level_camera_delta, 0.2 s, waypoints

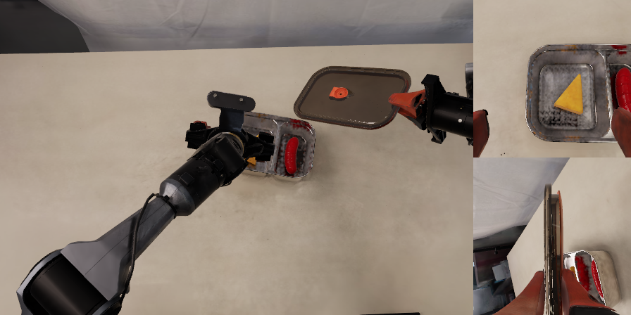R 311 626 375, -63 51 58, 45 85 -26, 14. L -5 691 335, 8 82 56, 99 2 -17, 98. Camera 865, 0 92 38, 100 0 0

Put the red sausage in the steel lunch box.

R462508495499489501494 L476484493502502499501
